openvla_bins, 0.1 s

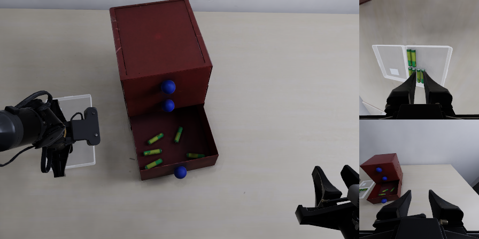R 245 89 507, -7 -62 78, 100 -1 9, 41. L -269 54 735, -17 22 96, 15 97 -19, 16. Camera 722, 5 -46 -89

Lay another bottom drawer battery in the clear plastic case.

128 128 128 128 128 128 107 131 122 116 127 129 131 40
